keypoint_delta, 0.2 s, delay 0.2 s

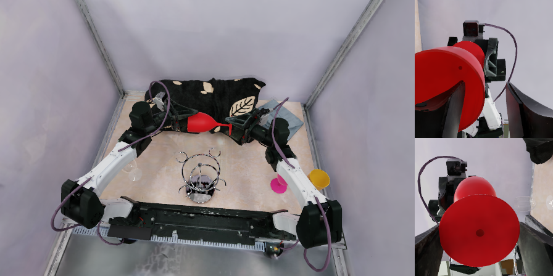R 91 668 484, -79 6 61, 5 100 -3, 78. L -45 622 497, 87 2 50, 2 -100 1, 44. Camera 1000, 1 84 54, 100 -1 0

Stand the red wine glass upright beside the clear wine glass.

R499500500498515495497482498 L492505509512498480510507480
